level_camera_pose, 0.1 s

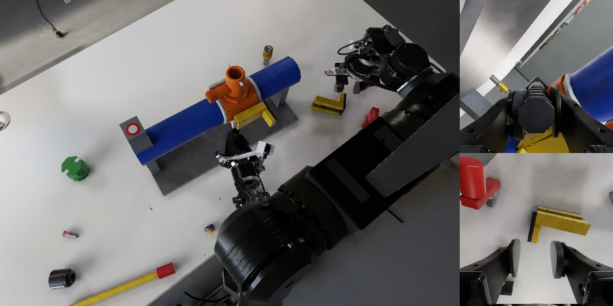R 328 781 506, -1 100 8, -100 -1 3, 42. L 13 761 349, -23 17 96, -71 -71 -4, 23. Camera 852, 0 93 37, 100 0 0
R582695377499600508400499503042 L503690337477517596429429496023

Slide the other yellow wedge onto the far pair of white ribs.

R584696378496600497402496518043 L503690338477516596429429495010
